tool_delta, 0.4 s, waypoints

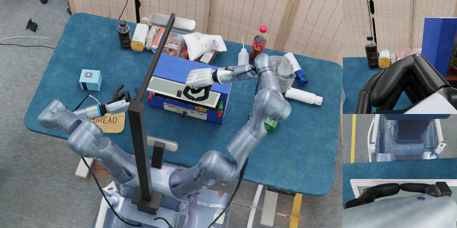R 90 1441 871, -13 89 -44, -96 0 29, 0, tips 1 97 105, -13 105 139, -20 78 90, -37 80 83, -54 81 72. L -182 1607 1035, 29 9 95, 96 0 -30, 48, tips 1 90 129, 19 129 152, 19 79 82, 36 83 73, 54 83 67. Camera 1787, 0 87 49, 100 0 0

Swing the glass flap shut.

R495500574500492501499t500500500i500500500l500500500 L500500500500500500507t500501499i500499500r500500500l500500500
